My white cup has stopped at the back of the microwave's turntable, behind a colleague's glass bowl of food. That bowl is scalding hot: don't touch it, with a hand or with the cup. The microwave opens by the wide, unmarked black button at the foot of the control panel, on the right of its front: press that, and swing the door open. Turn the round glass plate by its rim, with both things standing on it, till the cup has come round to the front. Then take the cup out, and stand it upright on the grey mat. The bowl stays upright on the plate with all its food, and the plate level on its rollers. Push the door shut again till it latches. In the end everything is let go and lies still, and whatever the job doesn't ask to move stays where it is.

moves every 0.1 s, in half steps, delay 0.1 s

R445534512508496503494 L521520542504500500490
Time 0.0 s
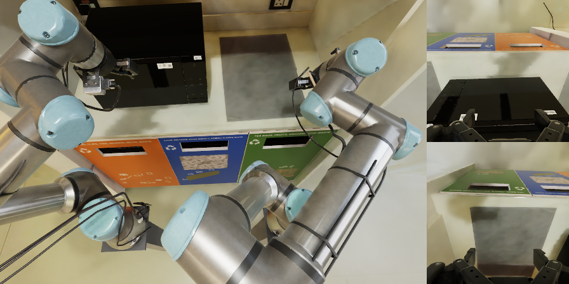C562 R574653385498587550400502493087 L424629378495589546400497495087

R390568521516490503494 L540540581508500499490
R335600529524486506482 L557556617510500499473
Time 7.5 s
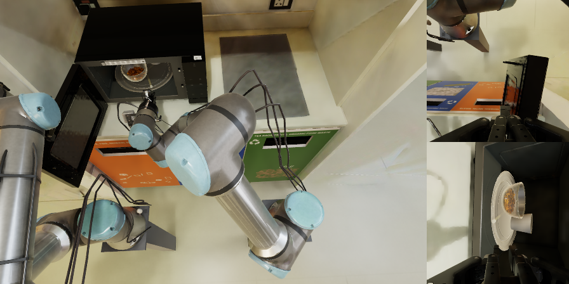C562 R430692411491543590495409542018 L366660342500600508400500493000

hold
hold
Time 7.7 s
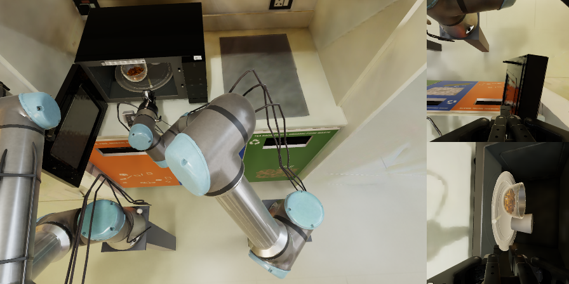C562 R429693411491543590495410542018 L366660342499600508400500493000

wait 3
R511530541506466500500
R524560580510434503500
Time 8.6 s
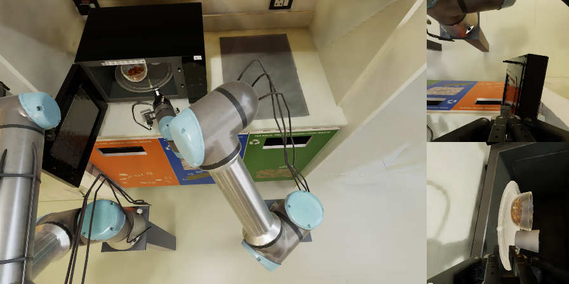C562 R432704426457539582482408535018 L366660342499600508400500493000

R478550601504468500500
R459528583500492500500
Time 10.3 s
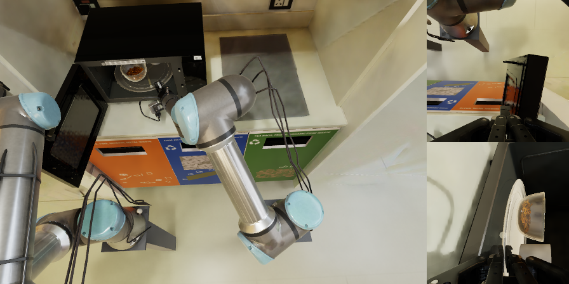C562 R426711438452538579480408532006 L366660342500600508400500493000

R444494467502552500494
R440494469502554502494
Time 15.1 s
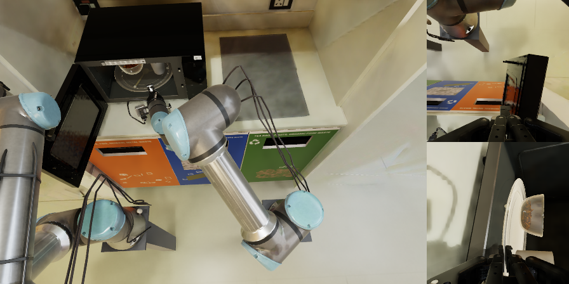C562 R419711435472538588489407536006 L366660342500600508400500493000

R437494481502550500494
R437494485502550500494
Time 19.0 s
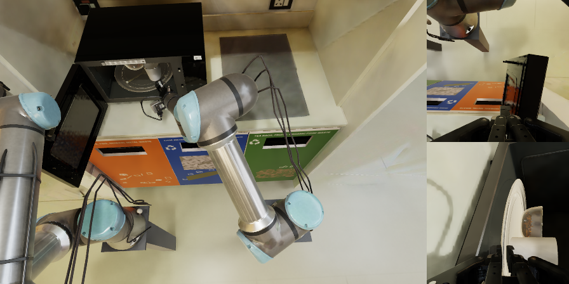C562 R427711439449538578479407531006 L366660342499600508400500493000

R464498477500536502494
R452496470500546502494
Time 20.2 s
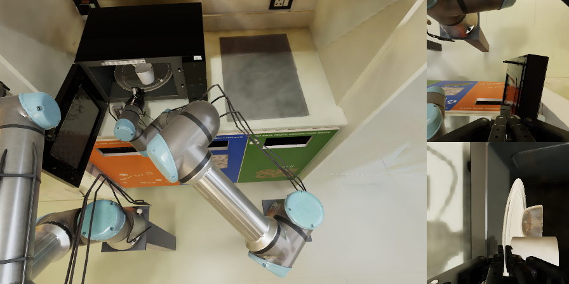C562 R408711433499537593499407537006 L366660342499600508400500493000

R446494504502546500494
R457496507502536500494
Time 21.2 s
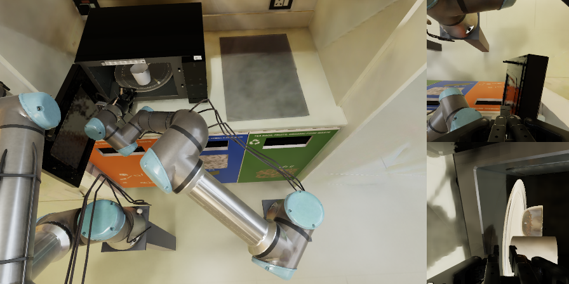C562 R400710431518537591502407537019 L366660342500600508400500493000

R526468446497446438507
R542460455497430415507
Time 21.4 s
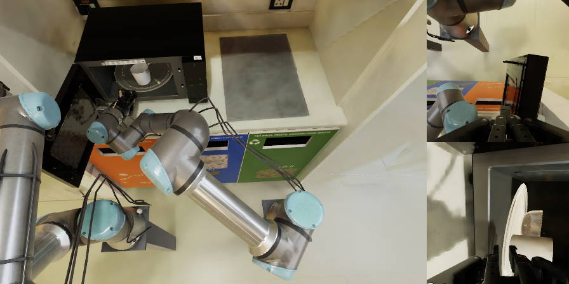C562 R402708427513537592486409538020 L366660342500600508400500493000

R537464469500442430506
R539464483497438415511
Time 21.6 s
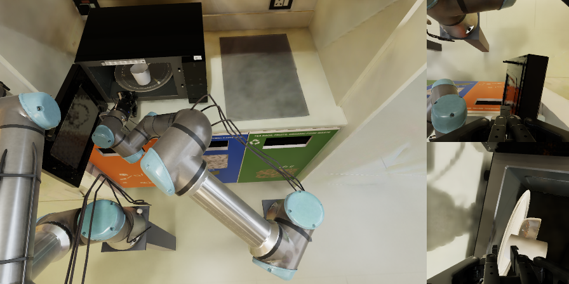C562 R404706424506536593467413536026 L366660342500600508400500493000

R539464493496436405508
R533466517495438389523
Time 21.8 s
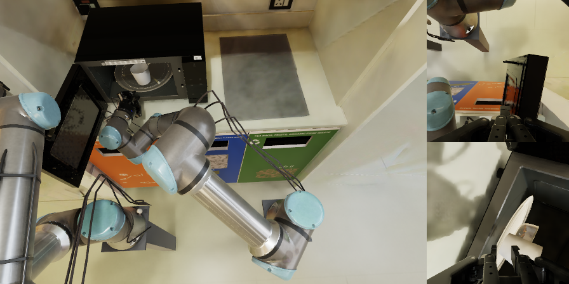C562 R406704423500536593448420531026 L366660342500600508400500493000

R527466538496440377523
R524466546496440371534
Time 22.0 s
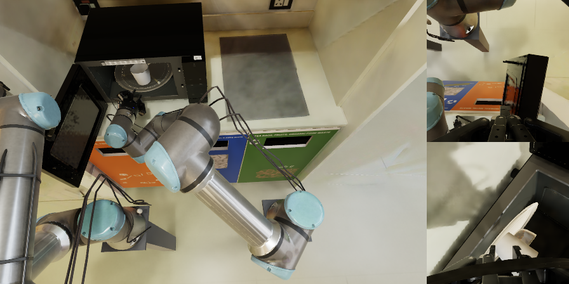C562 R408703424496538593427436523034 L366660342500600508400500493000

R524464546498440369531
R525466540498442377538
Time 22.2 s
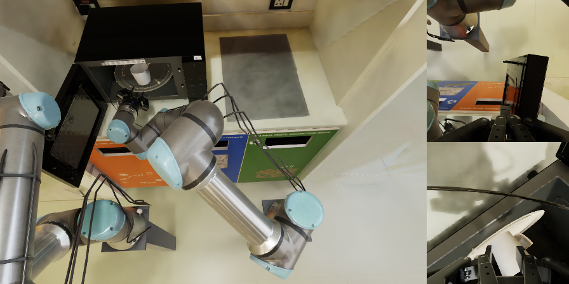C562 R409701427495539592410458513049 L366660342500600508400500493000

R525468536497446385531
R518478524498464424531
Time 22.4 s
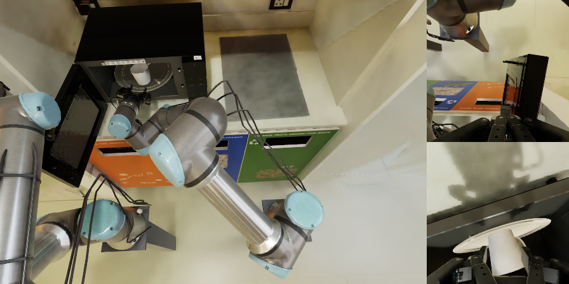C562 R410699429494541591402483502064 L366660342500600508400500493000

R511488513499482460523
R505494506499492484515
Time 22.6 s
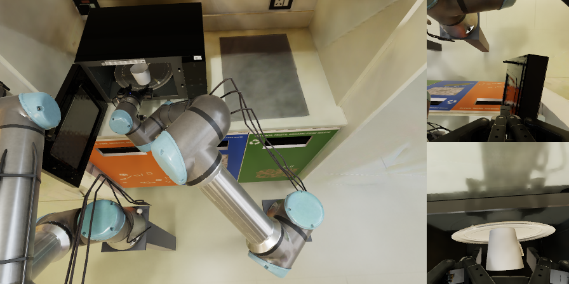C562 R411697431494542591400499494079 L366660342500600508400500493000

R502496502500498496508
hold
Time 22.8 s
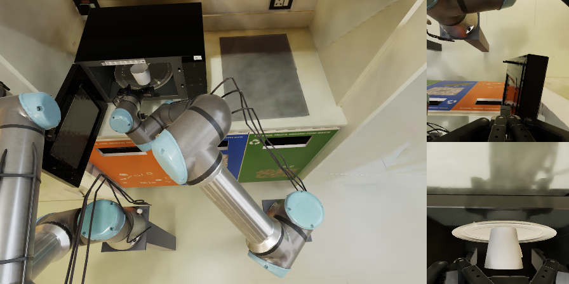C562 R411697431494542590400500493087 L366660342500600508400500493000

hold
hold
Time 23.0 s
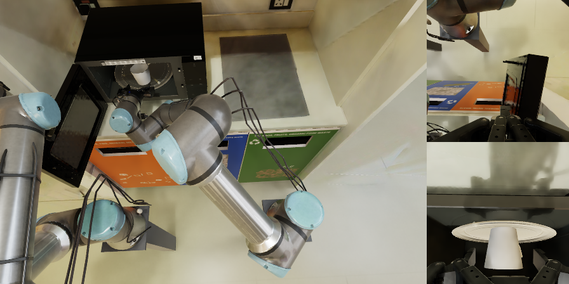C562 R411697431494542590400500493087 L366660342500600508400500493000

hold
hold
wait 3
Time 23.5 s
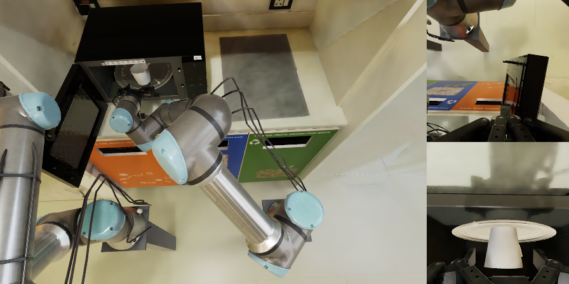C562 R411697431494542591400500493087 L366660342500600508400500493000

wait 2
R492520544
R485538585
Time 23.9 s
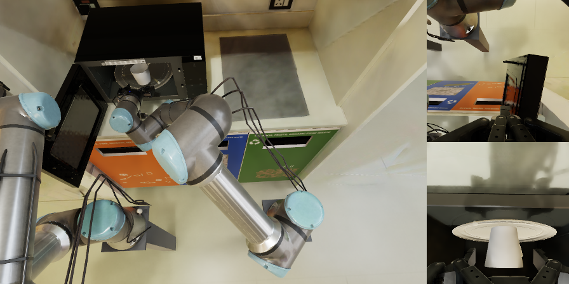C562 R412697431494542591400500493087 L366660342500600508400500493000

R483540613
R484540625
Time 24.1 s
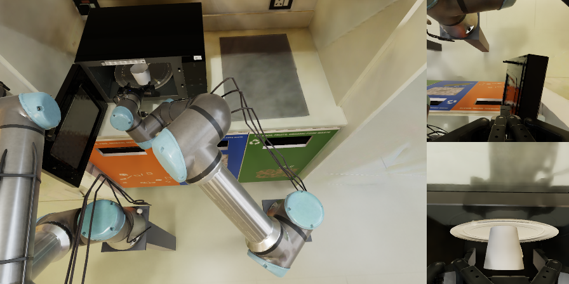C562 R410699437494542591400500493087 L366660342500600508400500493000

R489528615
R494516602
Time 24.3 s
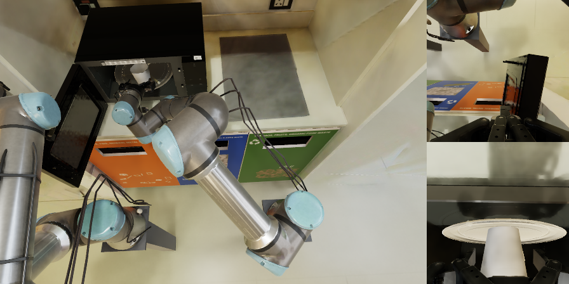C562 R410700443494542591400500493087 L366660342500600508400500493000

R496510574498500500460
R498504552498500500460
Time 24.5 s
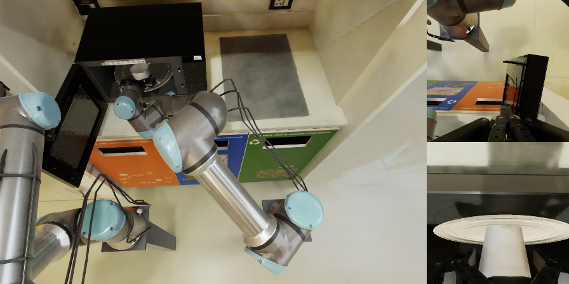C562 R409701450494542591400500493087 L366660342500600508400500493000

R498504526498500500460
R498504506
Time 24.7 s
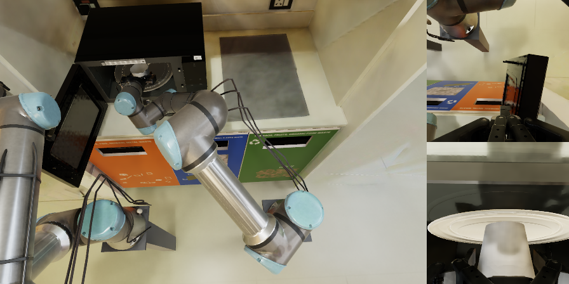C562 R409701453494542590400500493079 L366660342500600508400500493000

R498500496500500500460
R498498494500500500460
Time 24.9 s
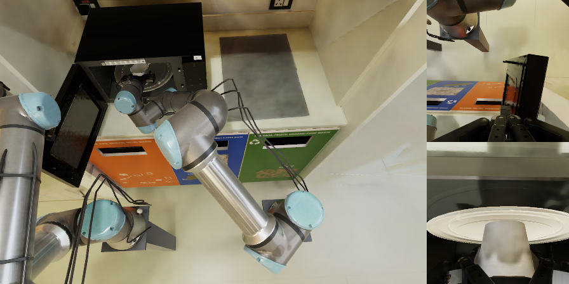C562 R409701453494542590400500493076 L366660342500600508400500493000

R499486490500500500460
R499476486500500500460
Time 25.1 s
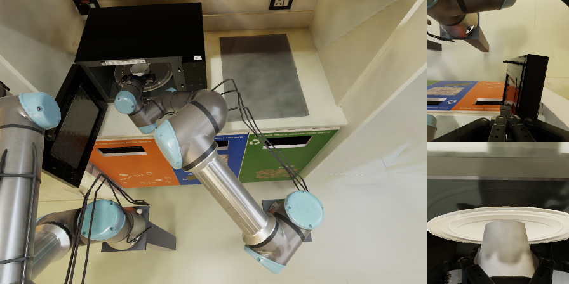C562 R409701453494542590400500493076 L366660342500600508400500493000

R499474488
R499478490
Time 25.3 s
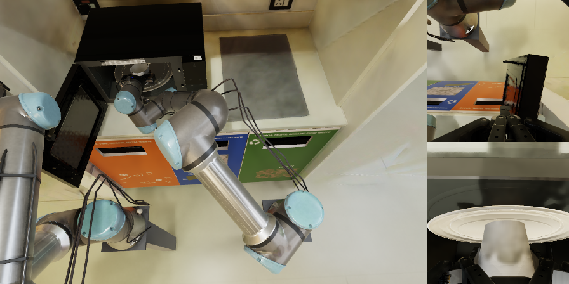C562 R409700453494542590400500493076 L366660342500600508400500493000

R498486494
R498492496
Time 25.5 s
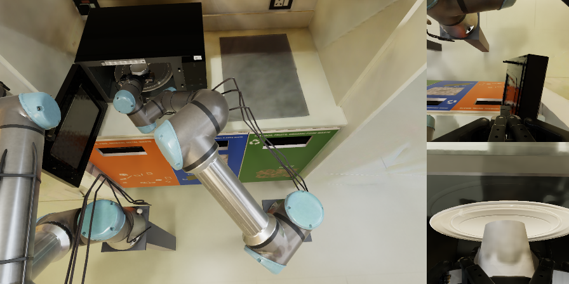C562 R409698452494542590400500493076 L366660342500600508400500493000

R498496496
R498498498
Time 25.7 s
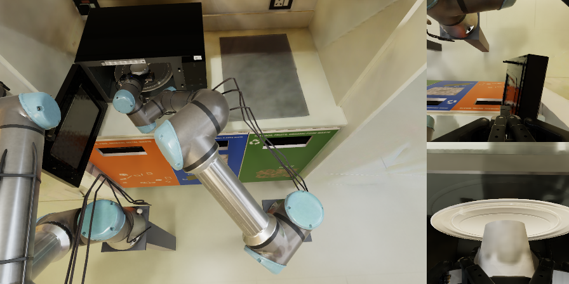C562 R409698452494542590400500493076 L366660342500600508400500493000

hold
hold
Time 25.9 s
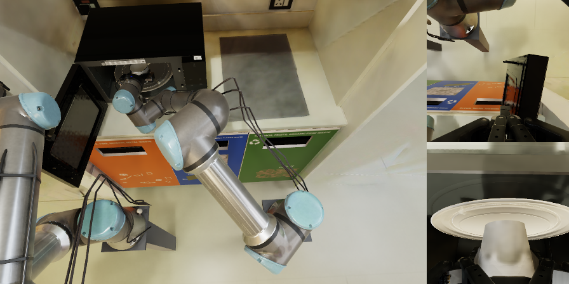C562 R409698451494542590400500493076 L366660342500600508400500493000

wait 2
R524500452
R550500406
R578498356 L498490500
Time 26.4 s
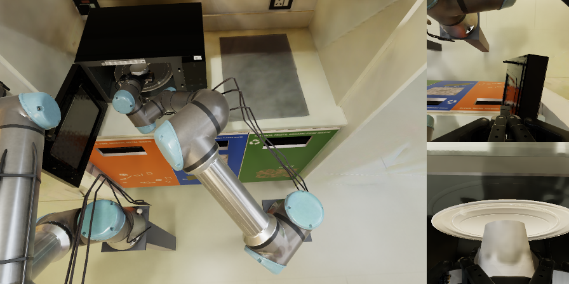C562 R410698450494543590400500493076 L366660342500600508400500493000

R597496321 L498482500
R608496310 L482454497
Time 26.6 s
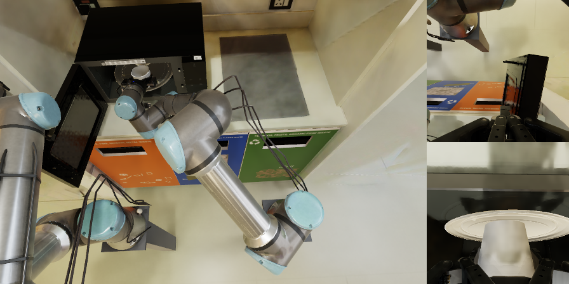C562 R414698442494543590400500493076 L366660342499600508400500493000

R614498307 L464430493
R633502322 L415440483
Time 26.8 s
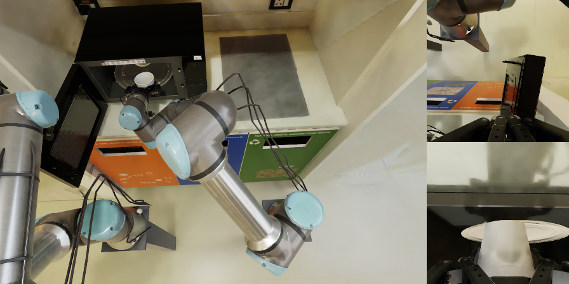C562 R422698428494543590400500493076 L365657342499600508400500493000

R647506339 L370458471
R674512378 L362504467
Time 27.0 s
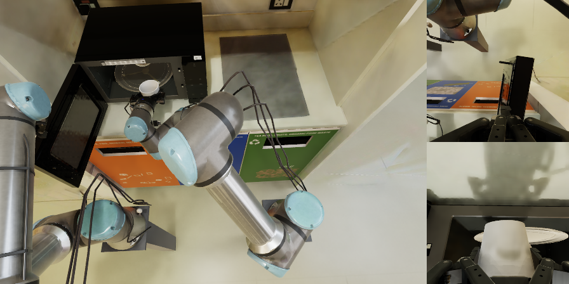C562 R429698417494542590400500493076 L359653341499600508400500493000

R698518412 L371544463
R716524455 L440580471
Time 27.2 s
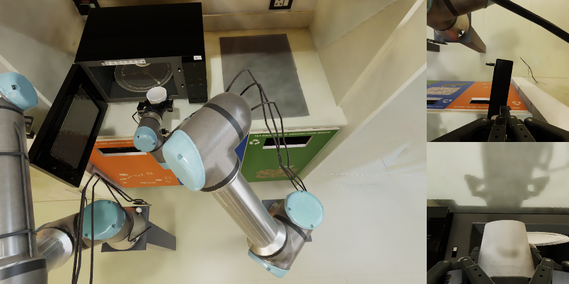C562 R440699410494542590400500493076 L351653339499600508400500493000

R728526488 L508606477502500500500
R730528504 L574578482
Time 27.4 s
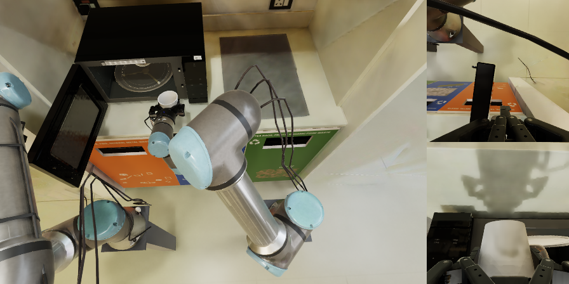C562 R453700408494543590400500493076 L347658337499600508400500493000

R730528512 L620540486
R728528512 L655516490
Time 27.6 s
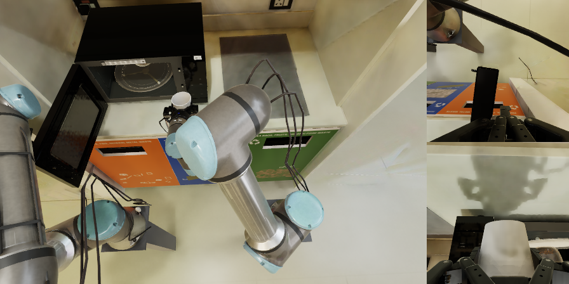C562 R467702409494543590400500493076 L352663336499600509400500493000

R724528512 L681504491
R715526515 L703504500
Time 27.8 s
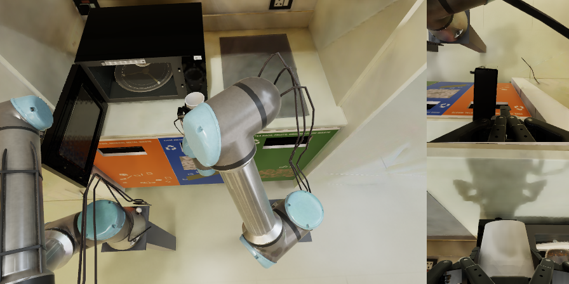C562 R481704410494543590400500493076 L362663336499600509400500493000

R707524519 L716506511
R690524529 L722506530
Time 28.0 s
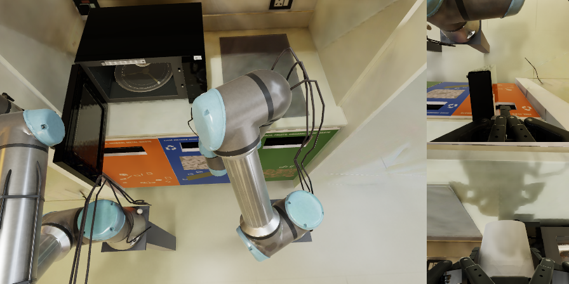C562 R491705411494542590400500493076 L372663336499600509400500493000

R676522538 L723504546
R655520547 L719504568
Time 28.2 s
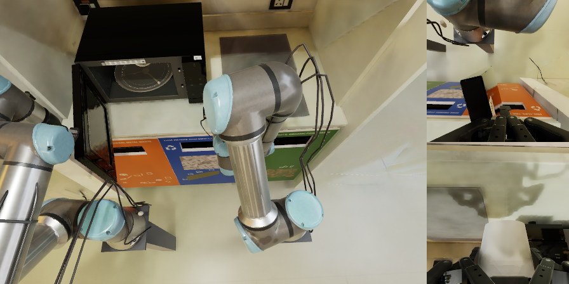C562 R503707412494542590400500493076 L385664338499600509400500493000

R640516553 L718504584
R624514558 L706506605504500500500
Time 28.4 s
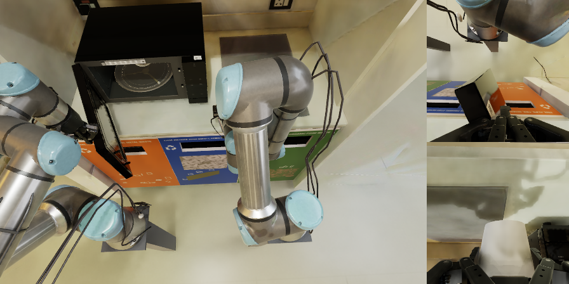C562 R514708416494542590400500493076 L401664343499600508400500493000

R611512561 L701506624506500500500
R601516560 L685506641516500501500
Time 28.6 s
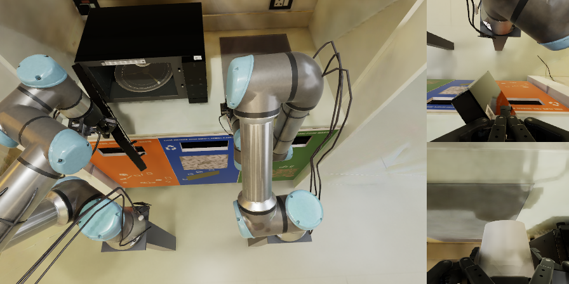C562 R522709419494542590400500493076 L414664350499600509400500493000

R596518558 L674506656524500500500
R580532549 L657504671530500500500
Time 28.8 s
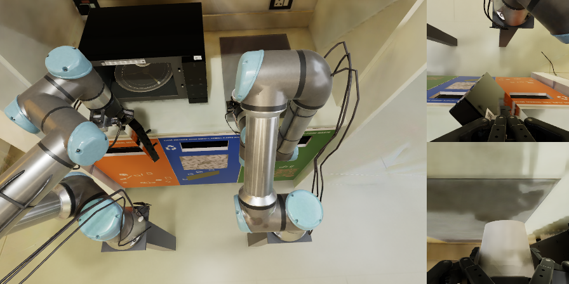C562 R528710423494543590400500493076 L424665359499599512400500493000

R565546539 L644504682534500501500
R538554523 L625504693536500503500
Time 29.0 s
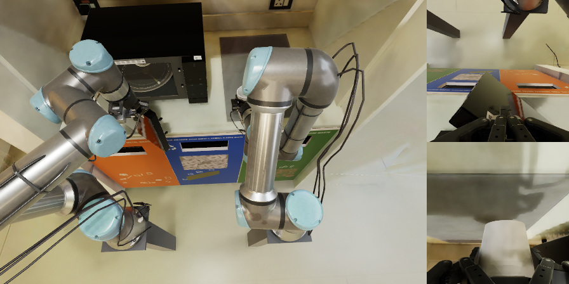C562 R532712426494542590400500493076 L434665369499598519400500493000

R517556511 L608504699536500503500
R504542502 L587504694532500503500
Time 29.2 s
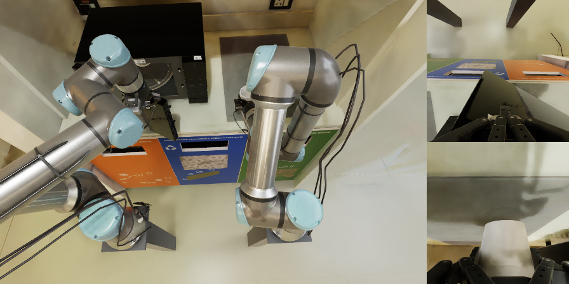C562 R534715427494542590400500493076 L441665381498596526400500493000

R498526500 L567504684530500502500
R498512500 L545504658524500502500
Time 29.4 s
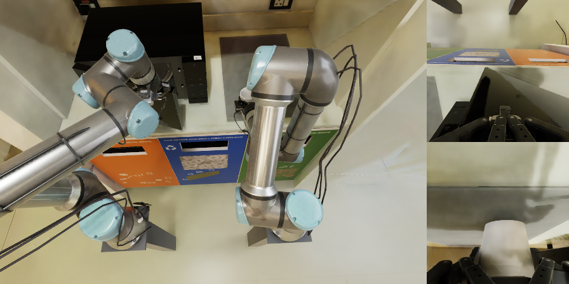C562 R534717427494542590400500493076 L445665390498595531400500493000

R498506500 L529502637520500502500
L519502614514500501500
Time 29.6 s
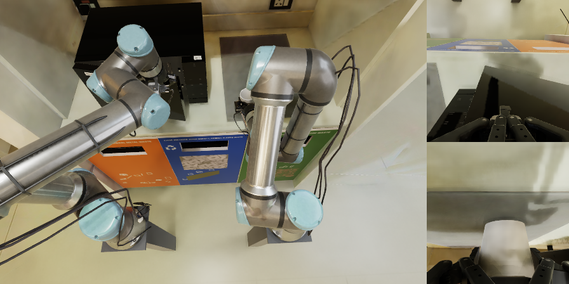C562 R534718427494542590400500493076 L449666402497593537400500493000

L514502599510500501500
L508500571
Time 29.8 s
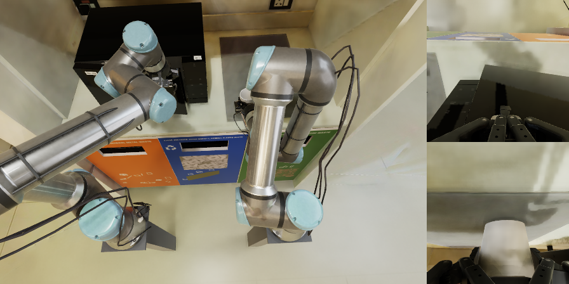C562 R534718427494542590400500493076 L450666408497592540400500493000

L504498546
L502498526
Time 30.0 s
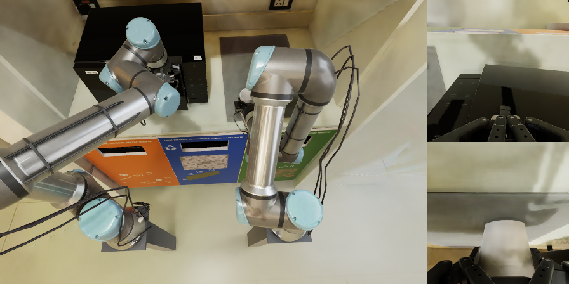C562 R534718427494542590400500493076 L450666412497591541400500493000

L501498514
L499498508
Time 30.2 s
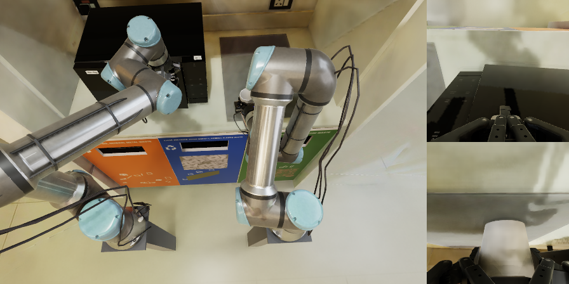C562 R534718427494542590400500493076 L451666413497591541400500493000

L500498506
hold
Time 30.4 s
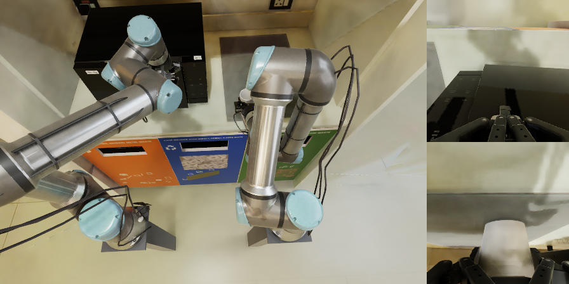C562 R534718427494542590400500493076 L451666414497591541400500493000

hold
hold
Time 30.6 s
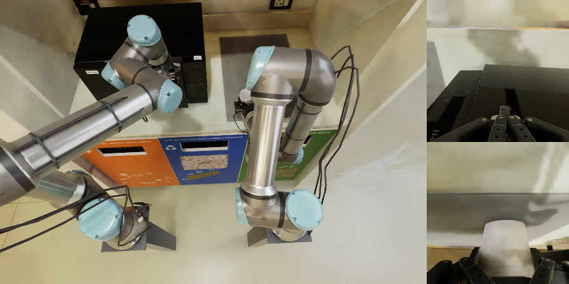C562 R534718427494542590400500493076 L451666414497591541400500493000

hold
hold
R500500498500500500514 L499500514
